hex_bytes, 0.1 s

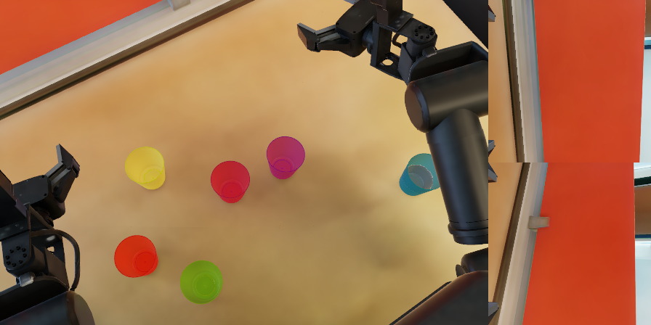R 125 634 529, -70 27 67, 69 0 72, 107. L -348 650 250, -35 30 89, 93 -2 38, 107. Camera 868, 0 94 34, 100 0 0

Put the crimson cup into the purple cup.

7EA7B57EF8117E17EC000800800800800800800000
